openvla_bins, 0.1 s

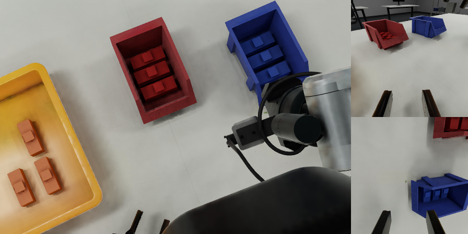R 182 -8 868, -10 -3 99, -38 -92 -7, 48. L -45 196 931, 31 -83 47, 94 32 -6, 41. Camera 1000, 0 -20 -98

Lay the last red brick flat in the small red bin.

130 128 128 128 128 128 255 128 128 128 128 128 128 224
